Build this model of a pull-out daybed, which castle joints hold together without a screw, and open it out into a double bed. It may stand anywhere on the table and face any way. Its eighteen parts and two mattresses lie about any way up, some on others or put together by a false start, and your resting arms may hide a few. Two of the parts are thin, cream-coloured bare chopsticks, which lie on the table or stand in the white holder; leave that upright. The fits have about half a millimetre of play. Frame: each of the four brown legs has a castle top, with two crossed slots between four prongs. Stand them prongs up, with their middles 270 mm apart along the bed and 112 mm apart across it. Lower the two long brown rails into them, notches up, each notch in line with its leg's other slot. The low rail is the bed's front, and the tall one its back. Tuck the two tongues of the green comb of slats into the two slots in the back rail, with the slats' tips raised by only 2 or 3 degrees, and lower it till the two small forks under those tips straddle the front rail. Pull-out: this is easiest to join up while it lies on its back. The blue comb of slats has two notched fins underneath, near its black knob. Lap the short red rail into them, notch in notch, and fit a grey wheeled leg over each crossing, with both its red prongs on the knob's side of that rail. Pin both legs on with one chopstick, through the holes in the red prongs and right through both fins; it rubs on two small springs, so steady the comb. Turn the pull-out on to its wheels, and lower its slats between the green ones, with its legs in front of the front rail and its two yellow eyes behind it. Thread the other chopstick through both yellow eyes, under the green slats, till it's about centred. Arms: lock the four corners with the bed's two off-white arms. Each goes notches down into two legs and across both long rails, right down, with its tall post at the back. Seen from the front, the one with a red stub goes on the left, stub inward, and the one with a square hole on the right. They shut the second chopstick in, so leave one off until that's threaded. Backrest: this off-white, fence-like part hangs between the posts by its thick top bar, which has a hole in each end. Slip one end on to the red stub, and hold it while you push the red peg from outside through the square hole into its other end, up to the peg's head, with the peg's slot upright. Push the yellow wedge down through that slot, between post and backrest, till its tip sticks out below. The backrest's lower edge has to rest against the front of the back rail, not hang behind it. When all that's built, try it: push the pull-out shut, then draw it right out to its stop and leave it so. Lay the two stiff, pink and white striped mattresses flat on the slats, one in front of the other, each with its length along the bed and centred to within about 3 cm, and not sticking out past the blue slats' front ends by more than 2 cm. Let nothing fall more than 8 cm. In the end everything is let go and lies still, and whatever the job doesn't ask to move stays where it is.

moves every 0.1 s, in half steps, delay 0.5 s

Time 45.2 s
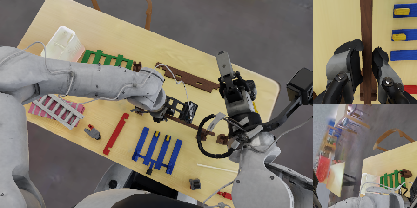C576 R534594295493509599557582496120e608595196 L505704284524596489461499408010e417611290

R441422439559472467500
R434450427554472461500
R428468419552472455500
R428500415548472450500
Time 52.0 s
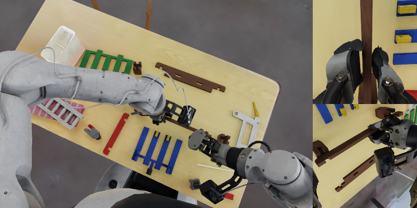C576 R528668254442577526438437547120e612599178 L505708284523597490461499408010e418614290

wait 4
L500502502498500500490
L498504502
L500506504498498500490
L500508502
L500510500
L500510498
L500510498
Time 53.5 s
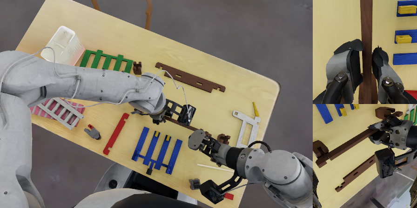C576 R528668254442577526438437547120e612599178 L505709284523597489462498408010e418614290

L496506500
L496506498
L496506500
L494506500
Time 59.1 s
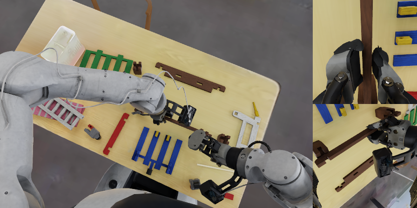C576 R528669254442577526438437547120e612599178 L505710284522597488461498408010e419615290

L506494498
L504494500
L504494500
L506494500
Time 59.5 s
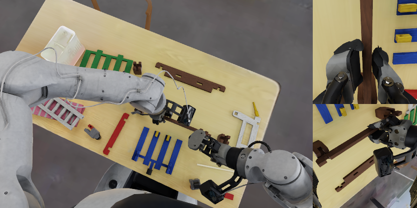C576 R528669254442577526438437547120e612599178 L504709284521597488461498408010e419614290

L506494498
L504494500
L504494500
L506494500
L506494498
L504494498
L506494500500500500490
L506494500502500502490
L506496500
L506498498
L506502500
L506504498
L504502498
L504502498
L504500500
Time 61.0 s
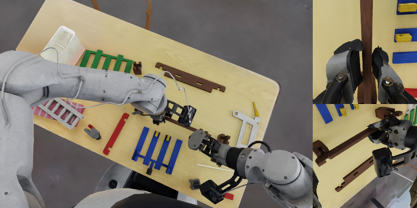C576 R528669254442577526438437547120e612599178 L504709284520597490461498408010e420614290

L504498500
L506496500
L506496500
L506496498
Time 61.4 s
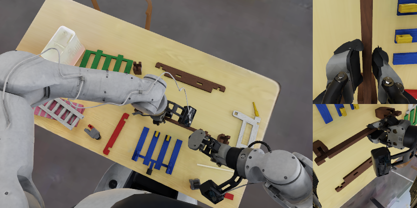C576 R528669254442577526438437547120e612599178 L504710284520597490461498408010e420615290

L504496498
L504496498
L506496500
L506496500
L504496498
L504496498
L506496498
L504496498
L504500500
L504504498
L504510498
L504514498
L502514500
L502514500
L504508498
L504504498
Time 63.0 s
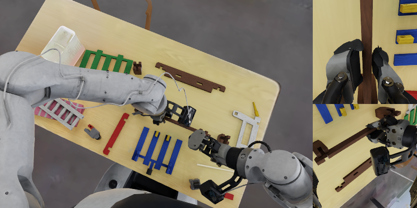C576 R528669254442577526438437547120e612599178 L504712284520597490461498408010e420616290

L504500498
hold
hold
hold
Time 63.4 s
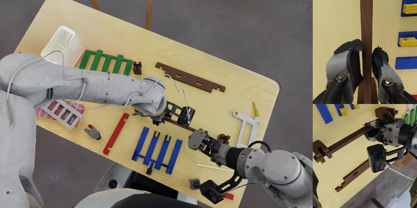C576 R528669254442577526438437547120e612599178 L504715284520597490461498408010e421617290

hold
hold
hold
L502500500500500500514
L502500500500500500510
L502500500500500500508
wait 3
L498492502
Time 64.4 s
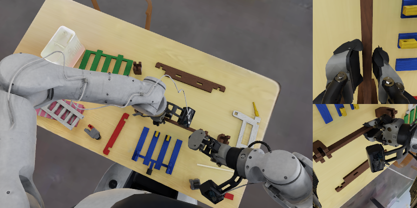C576 R528669254442577526438437547120e612599178 L505715284520597489461498408019e421617290

L496484502
L492464504
L492448508
L494450508
L496460506
L498478504
L500490504
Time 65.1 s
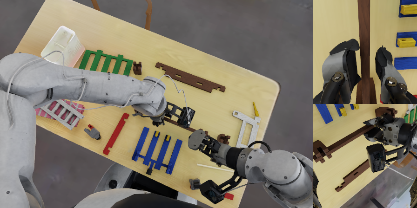C576 R528669254442577526438437547120e612599178 L503713284520597489462498408019e420616290

L500496500
hold
hold
hold
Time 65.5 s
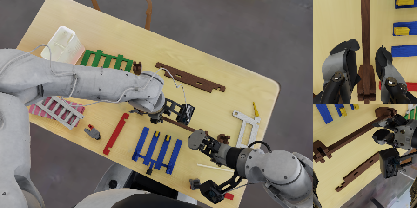C576 R528669254442577526438437547120e612599178 L502705285520597490462498408019e417612290

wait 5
L509502516500494496480
L518506531500488492480
L533514564501472484490
L544522588501462478500
L551526604501458474500
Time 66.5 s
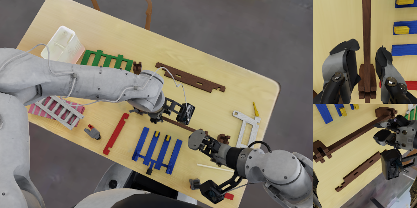C576 R528669254442577526438437547120e612599178 L502705285520597490461498408019e417612290

L555528607503456474500e511554487
L555528607503454474500e519560485
L557528603499454472500
L555528606501456472500
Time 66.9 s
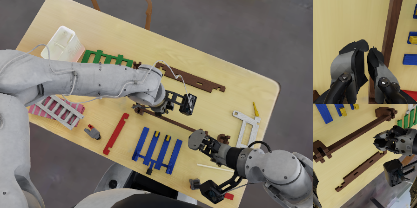C576 R528669254442577526438437547120e612599178 L509706297533594494477502403000e417615289

L553528608501456472500
L551530600501456474500
L547528598501458476500e573554471
L535522570499470482500e563542473
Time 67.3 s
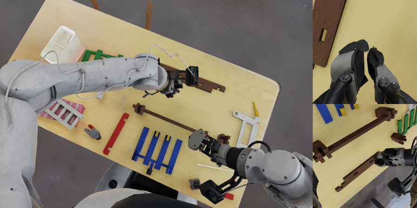C576 R528669254442577526438437547120e612599178 L521711318550586509509505401000e422624287

L522520547499478488500
L509512524500488494500
L502506506
L498504500
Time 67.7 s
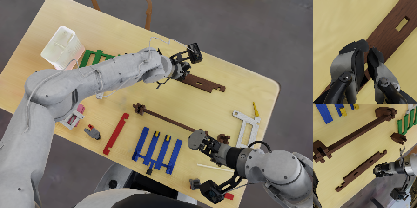C576 R528669254442577526438437547120e612599178 L532714340561575527539502408000e432632284

L498504500
L498504500
L498504500
hold
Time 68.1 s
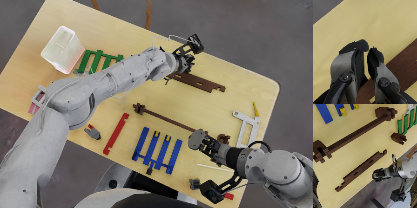C576 R528669254442577526438437547120e612599178 L535716346562571533548499412000e439636281

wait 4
L500506500
L500514500
L500528498
L500538498
L498534498
L498524498
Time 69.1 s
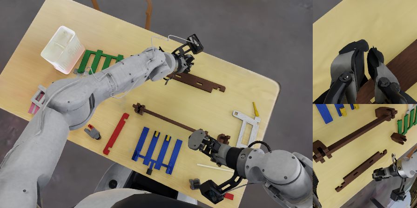C576 R528669254442577526438437547120e612599178 L535717346562571533548499412000e440637281

L498512500
L500506498
L498502496
L496500490
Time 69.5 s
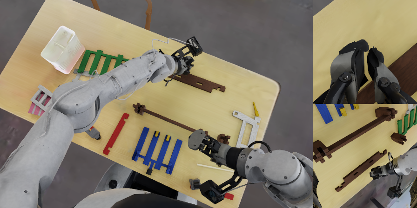C576 R528669254442577526438437547120e612599178 L535723346562571533548498412000e443639279

L491500480
L489502473
L488502467
L486504463
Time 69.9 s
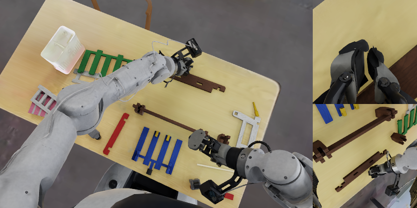C576 R528669254442577526438437547120e612599178 L535724346562571533548498412000e444639278

L486502463
L486502463
L488502465
L488504465
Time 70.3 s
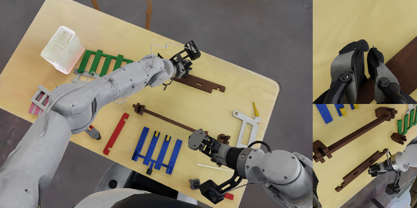C576 R528669254442577526438437547120e612599178 L533724342562571533549499413000e438640279

L491504472
L493502480
L496502490
L498502496e496508494
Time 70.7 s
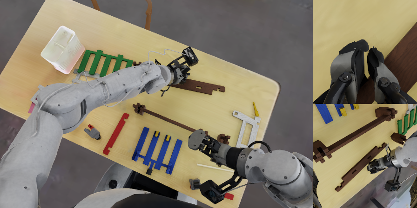C576 R528669254442577526438437547120e612599178 L531724335562571533548499413000e431641279

L500492500e496506496
L502482504
L504458506
L502438510
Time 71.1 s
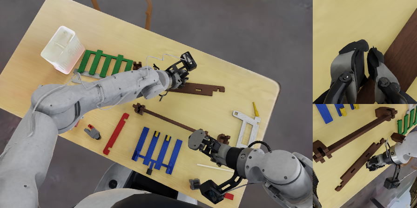C576 R528669254442577526438437547120e612599178 L529724332562571533548498412000e428641279

L506436510
L506450506
L502476500
L500490502
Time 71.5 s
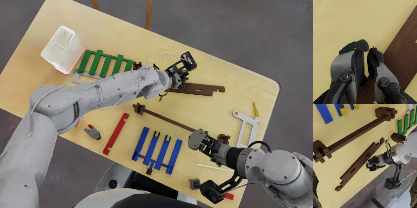C576 R528669254442577526438437547120e612599178 L529720332562572532548498412000e426640279

hold
hold
hold
hold
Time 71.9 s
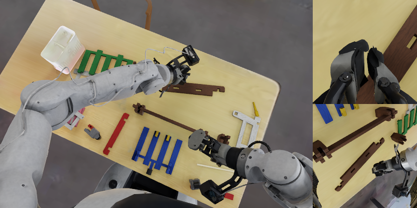C576 R528669254442577526438437547120e612599178 L530712333562571533548498412000e424638281

L500478500500500500540
L500462500500500500540
L488438505496494502537
L474428505490486506518
L445440513481470513506
L421462514471456519500
L401484517463448524500e482490501
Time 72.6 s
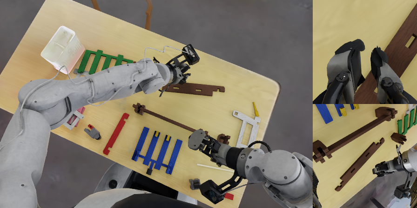C576 R528669254442577526438437547120e612599178 L529709333562572533548498412028e422636282

L397490519461444524500e492494502
L393496521461440524500
L387500521461440526500
L391498523463442524500
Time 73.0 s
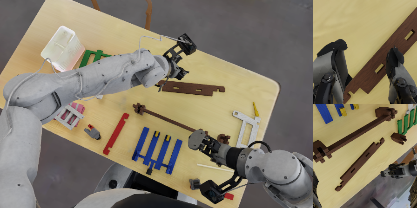C576 R528669254442577526438437547120e612599178 L518700334546582532566492425045e417631284

L393500523463444524500
L417520520471456519500
L443536517481468515500
L470542503488484509500
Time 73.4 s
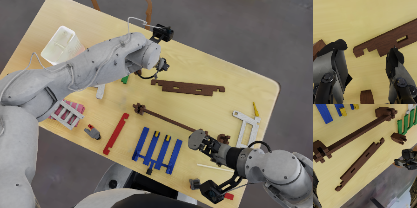C576 R528669254442577526438437547120e612599178 L495699337518596519592490462045e417628285

L488538501496494504500
L500524498
L500512496
hold
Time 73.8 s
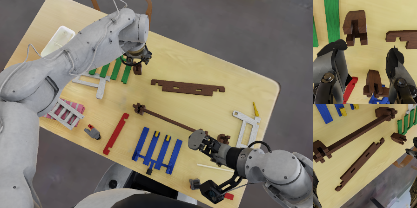C576 R528669254442577526438437547120e612599178 L478703341501600501600499494045e420625287

hold
hold
hold
hold
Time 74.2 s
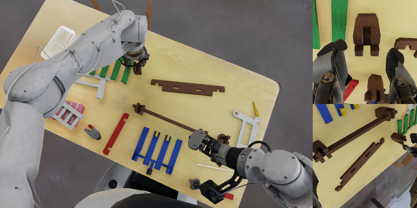C576 R528669254442577526438437547120e612599178 L477707341499600500600501497045e422627287

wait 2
L500508500
L500516502
L500530500
L500540500
L500542498
L500536498
L500522498
L500514498
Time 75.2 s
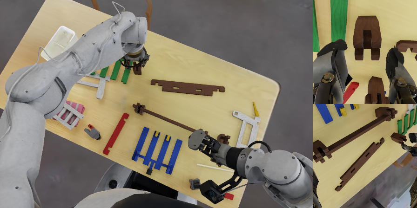C576 R528669254442577526438437547120e612599178 L477710341500600500600501496045e423628286

L500506500
Le502492504
L500500500498500500460e500490504
L496498504500500502460
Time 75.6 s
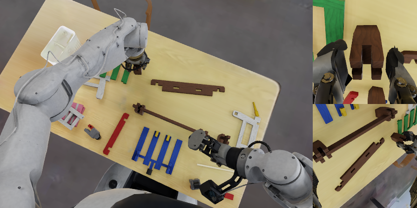C576 R528669254442577526438437547120e612599178 L476717341499600500600501496045e426630285

L498498504500500500464
L500498500500500500464
L500498500500500500464
L500494500
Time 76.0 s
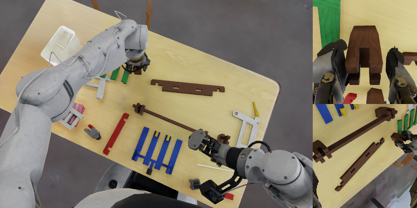C576 R528669254442577526438437547120e612599178 L477718340500600499600500496037e427631285

L500490500
L500476502
L500466502
L500456504
L500452502
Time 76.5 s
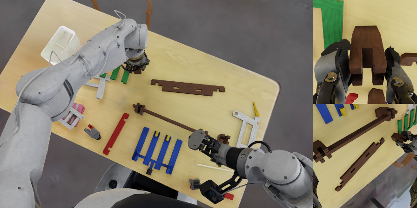C576 R528669254442577526438437547120e612599178 L476718341500600499600500496037e426630285

L502460504
L502472504
L500486502
L498494502e496486504
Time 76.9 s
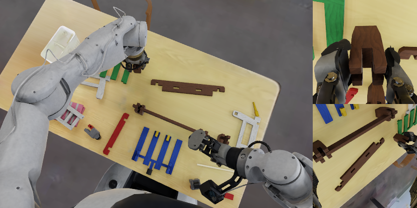C576 R528669254442577526438437547120e612599178 L476713340500600498600500497037e424628286

Le496488504
L496496504
L498496502
hold
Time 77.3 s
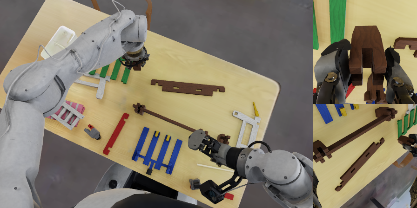C576 R528669254442577526438437547120e612599178 L477707341500600499600500496037e423625287

hold
hold
L509502488500506500490
L519504473500514500490
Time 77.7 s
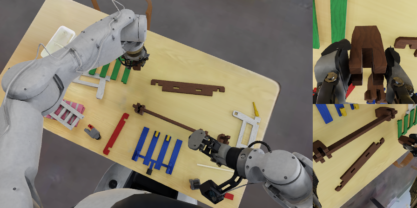C576 R528669254442577526438437547120e612599178 L477707340500600499600500496037e422624288

L535512444498528498490
L546520420498538498490
L550526414496538498490
L548526420496536498490
L532530448498524498490
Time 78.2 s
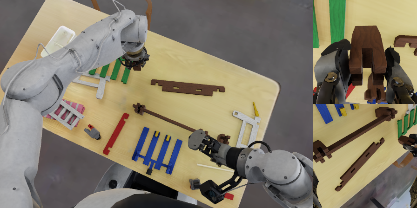C576 R528669254442577526438437547120e612599178 L478707338500600499600500492037e422624287

L519532469498514498490
L503528488e508500500
L500520494e508496502
L498508502
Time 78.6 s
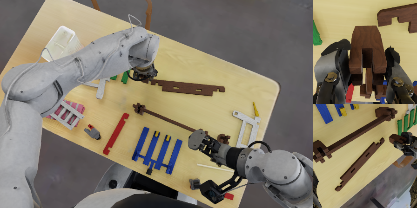C576 R528669254442577526438437547120e612599178 L487711324501600497595498468037e421626287

hold
hold
hold
hold
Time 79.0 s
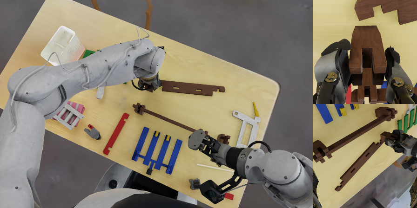C576 R528669254442577526438437547120e612599178 L490716319501600496593497462037e423627286

L500504500
L500508500
L500510502
L502510502
L502508504
L502506502
L500504502
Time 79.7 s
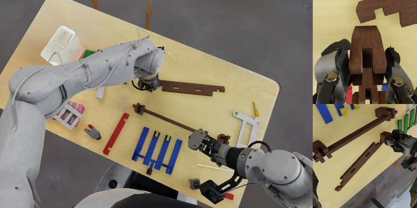C576 R528669254442577526438437547120e612599178 L490716320502600497592497462037e424627286

hold
hold
hold
hold
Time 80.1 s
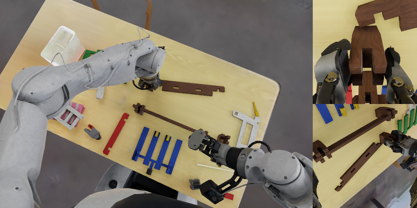C576 R528669254442577526438437547120e612599178 L490717321502600496592497462037e425628286

hold
hold
hold
hold
L498500498
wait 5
L500500500502500500514
L500500500502500500510
L500500498500500500509
hold
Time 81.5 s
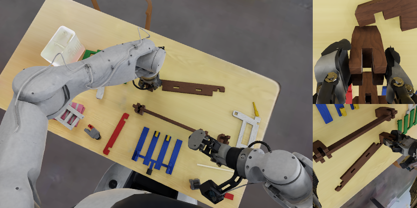C576 R528669254442577526438437547120e612599178 L490718321502600496592497462037e425628286

hold
hold
L500492500
L500486502
L500466502
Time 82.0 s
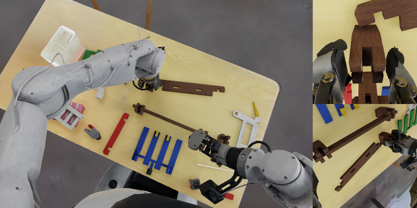C576 R528669254442577526438437547120e612599178 L490718321502600497592497462046e424628286

L500448504
L502450506
L502460504
L502478502
L502490502
L502496502
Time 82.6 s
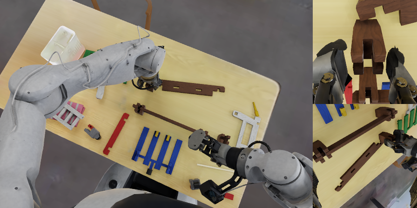C576 R528669254442577526438437547120e612599178 L490713320501600496593498462046e423626287

hold
hold
hold
hold
